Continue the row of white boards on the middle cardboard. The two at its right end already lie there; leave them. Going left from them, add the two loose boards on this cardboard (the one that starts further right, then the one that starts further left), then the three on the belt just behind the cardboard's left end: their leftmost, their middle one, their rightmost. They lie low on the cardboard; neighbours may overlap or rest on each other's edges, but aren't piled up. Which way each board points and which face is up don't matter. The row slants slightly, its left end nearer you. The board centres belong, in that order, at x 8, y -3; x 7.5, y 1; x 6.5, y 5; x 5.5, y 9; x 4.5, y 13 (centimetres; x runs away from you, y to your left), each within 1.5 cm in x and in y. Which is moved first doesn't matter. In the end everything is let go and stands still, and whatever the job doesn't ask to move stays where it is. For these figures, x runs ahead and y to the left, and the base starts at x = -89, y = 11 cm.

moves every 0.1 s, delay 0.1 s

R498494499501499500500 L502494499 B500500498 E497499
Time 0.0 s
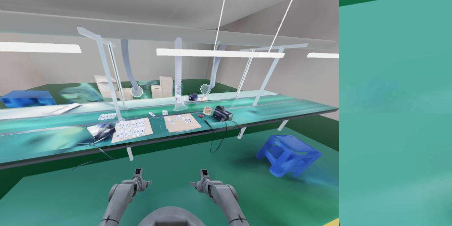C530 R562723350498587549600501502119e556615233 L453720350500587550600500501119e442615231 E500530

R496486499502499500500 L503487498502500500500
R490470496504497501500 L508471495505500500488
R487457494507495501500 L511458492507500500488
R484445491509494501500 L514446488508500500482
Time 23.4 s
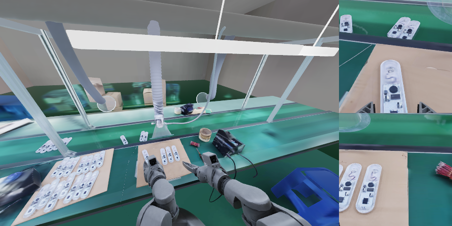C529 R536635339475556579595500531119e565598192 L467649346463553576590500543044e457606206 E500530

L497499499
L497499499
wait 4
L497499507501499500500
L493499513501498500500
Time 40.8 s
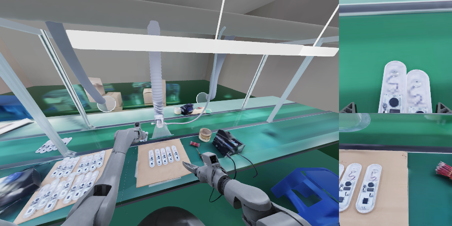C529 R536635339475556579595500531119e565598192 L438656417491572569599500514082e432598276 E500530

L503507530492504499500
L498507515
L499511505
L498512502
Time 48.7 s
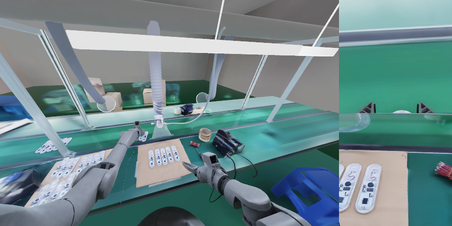C529 R536635339475556579595500531119e565598192 L429661439488558581599500514041e428589288 E500530

L499503498
L499503498
L499502499
L500502495
L500502490
L501503485
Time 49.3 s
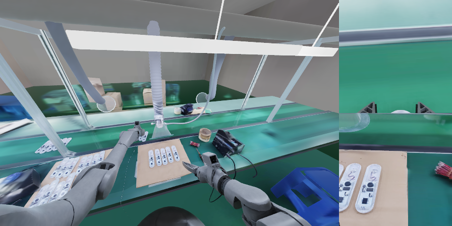C529 R536635339475556579595500531119e565598192 L429661437488558580599501515040e428590287 E500530

L502503483
L503503485
L503503487
L502503492500500499495
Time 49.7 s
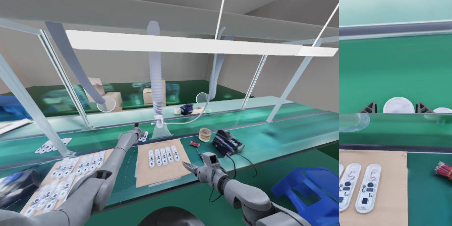C529 R536635339475556579595500531119e565598192 L430661432488558581599501515040e427594282 E500530

L501503496500500499495
L500502498500500499492
L499502498500500500492
L500502499499500500492
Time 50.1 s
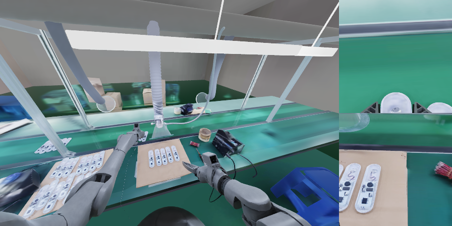C529 R536635339475556579595500531119e565598192 L430661431488558581599500515032e427595280 E500530

L500502499499500500492
L500502499499500500495
L500502499500500500495
L500496499500500500506
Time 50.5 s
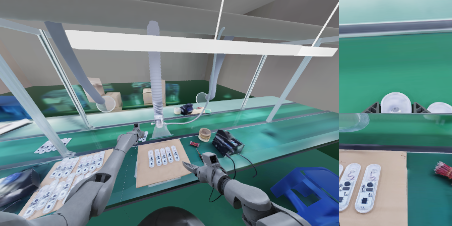C529 R536635339475556579595500531119e565598192 L430661431488558581599500515032e427595280 E500530

L500489499
L500476500
L501466501
L501470502
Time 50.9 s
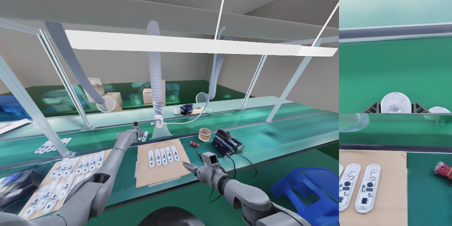C529 R536635339475556579595500531119e565598192 L430654430488559580599500515032e426595280 E500530

L501477502
L500486502
L501492502
L501497502
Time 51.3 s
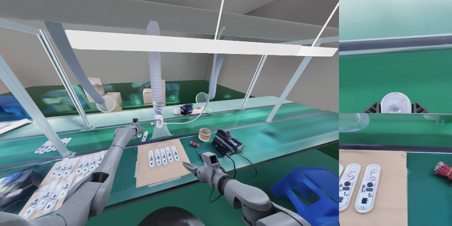C529 R536635339475556579595500531119e565598192 L430649430488559580599500515032e426595280 E500530

L501497502
L501497502
L501497502
L501497502
L500498501
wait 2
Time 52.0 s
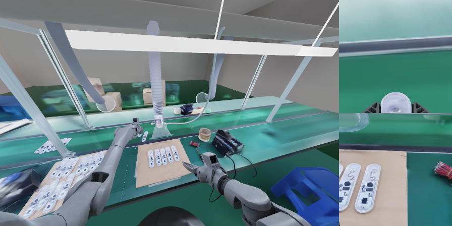C529 R536635339475556579595500531119e565598192 L430649431488558580599500515032e426595279 E500530

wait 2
L502500493
L503500486
L507504467499499500500
L510506453
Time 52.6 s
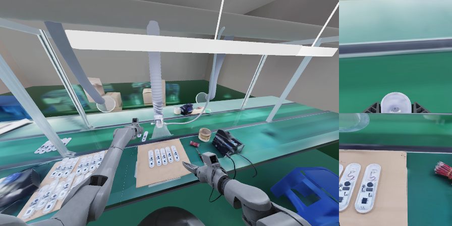C529 R536635339475556579595500531119e565598192 L430647426487557581599500516032e427599273 E500530

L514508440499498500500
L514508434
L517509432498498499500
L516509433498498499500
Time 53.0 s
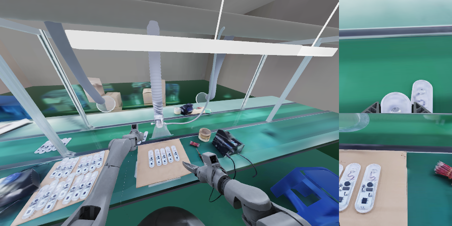C529 R536635339475556579595500531119e565598192 L436647403485557581598500518032e430607254 E500530

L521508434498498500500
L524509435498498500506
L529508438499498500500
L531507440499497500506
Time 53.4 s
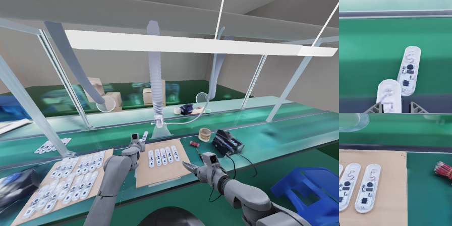C529 R536635339475556579595500531119e565598192 L445648379483558580598500521025e435610236 E500530

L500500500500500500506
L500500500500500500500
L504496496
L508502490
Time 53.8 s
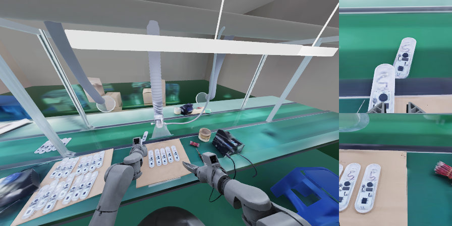C529 R536635339475556579595500531119e565598192 L449648374483558580598500522021e438611229 E500530

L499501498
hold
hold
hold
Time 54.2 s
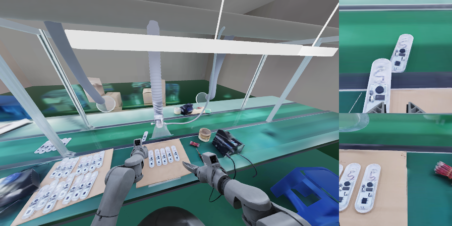C529 R536635339475556579595500531119e565598192 L449648373482558580598500522021e438611228 E500530

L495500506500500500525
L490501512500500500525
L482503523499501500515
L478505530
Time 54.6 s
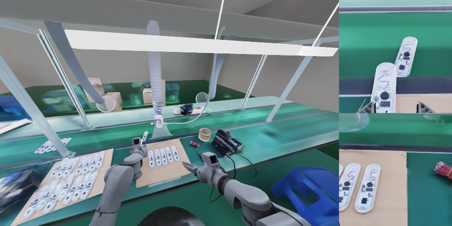C529 R536635339475556579595500531119e565598192 L445649377482558580597500522044e437611231 E500530

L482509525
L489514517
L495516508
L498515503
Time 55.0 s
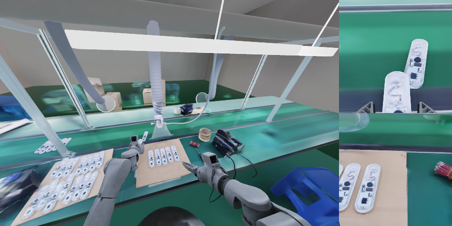C529 R536635339475556579595500531119e565598192 L439653384482558579598500522044e434610236 E500530

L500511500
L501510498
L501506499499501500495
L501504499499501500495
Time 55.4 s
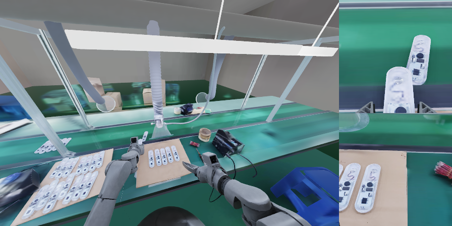C529 R536635339475556579595500531119e565598192 L439656385482558580598500522043e433610236 E500530

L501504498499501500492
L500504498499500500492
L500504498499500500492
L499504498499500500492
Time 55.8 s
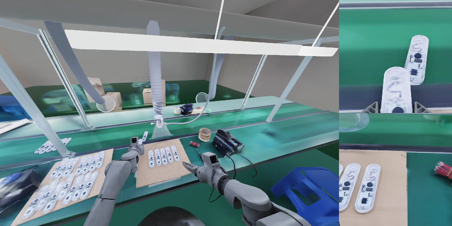C529 R536635339475556579595500531119e565598192 L439656385483558580598500521033e433610236 E500530

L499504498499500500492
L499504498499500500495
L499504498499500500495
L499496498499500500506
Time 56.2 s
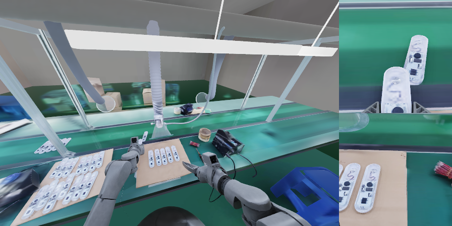C529 R536635339475556579595500531119e565598192 L439656385483558580598500521032e433610236 E500530

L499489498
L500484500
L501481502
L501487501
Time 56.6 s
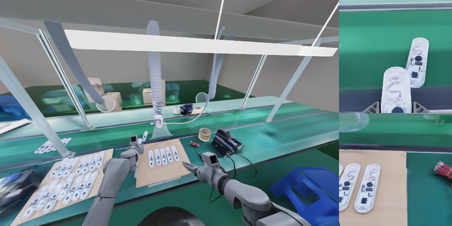C529 R536635339475556579595500531119e565598192 L439651384483559579598500521032e433610237 E500530

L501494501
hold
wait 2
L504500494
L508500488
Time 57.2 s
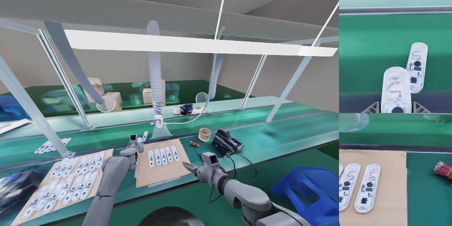C529 R536635339475556579595500531119e565598192 L439649384483558579598500521032e434610235 E500530

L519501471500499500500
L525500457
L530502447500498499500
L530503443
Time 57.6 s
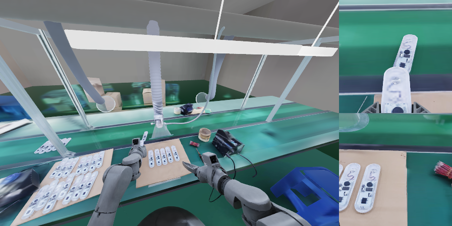C529 R536635339475556579595500531119e565598192 L449648370482558579597500523032e438610225 E500530

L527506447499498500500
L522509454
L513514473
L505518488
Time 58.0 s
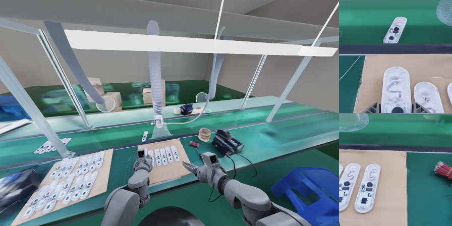C529 R536635339475556579595500531119e565598192 L458651353480558579597500524032e441607211 E500530

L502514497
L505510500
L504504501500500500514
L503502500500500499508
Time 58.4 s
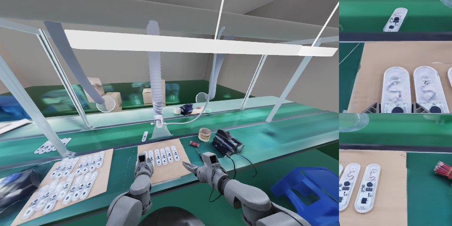C529 R536635339475556579595500531119e565598192 L458655352479558579597501525035e441607209 E500530

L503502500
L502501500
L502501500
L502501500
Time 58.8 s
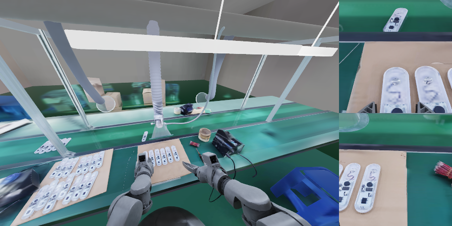C529 R536635339475556579595500531119e565598192 L459655353480558579597500525040e441607209 E500530

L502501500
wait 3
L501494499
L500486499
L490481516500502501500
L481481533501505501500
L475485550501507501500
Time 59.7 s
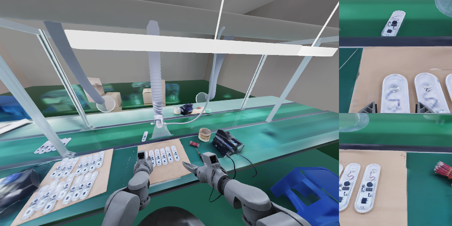C529 R536635339475556579595500531119e565598192 L456651358483559579598499521040e439608215 E500530

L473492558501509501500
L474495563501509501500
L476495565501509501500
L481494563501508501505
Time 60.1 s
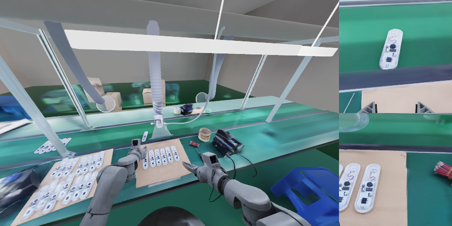C529 R536635339475556579595500531119e565598192 L447651380494560580600498508040e429608233 E500530

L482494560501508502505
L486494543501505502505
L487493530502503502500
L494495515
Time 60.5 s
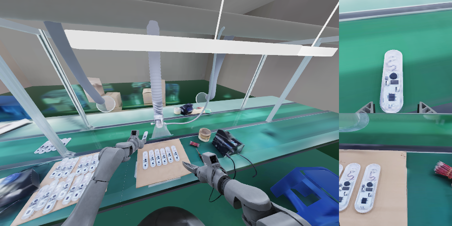C529 R536635339475556579595500531119e565598192 L443650397501559581600499500045e422605248 E500530

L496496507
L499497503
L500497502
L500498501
